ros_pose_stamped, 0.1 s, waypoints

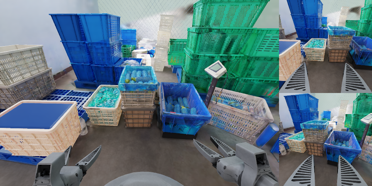R 353 -258 562, 92 16 -35, 17 -98 1, 74. L 328 261 540, 93 0 -38, 0 -100 1, 118. Base. Camera 34 25 995, 86 1 -51, 1 -100 0
right_pose: {position: {x: 0.3530, y: -0.2583, z: 0.5623}, orientation: {x: -0.819, y: -0.074, z: -0.567, w: 0.045}}
right_gripper: {position: 0.0741}
left_pose: {position: {x: 0.3279, y: 0.2610, z: 0.5398}, orientation: {x: 0.830, y: 0.006, z: 0.557, w: 0.005}}
left_gripper: {position: 0.1182}
base: {forward: 0.0000, left: 0.0000, turn_left: 0.000}

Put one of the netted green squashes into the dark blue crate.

right_pose: {position: {x: 0.3768, y: -0.2521, z: 0.5783}, orientation: {x: -0.802, y: -0.186, z: -0.556, w: 0.118}}
right_gripper: {position: 0.0721}
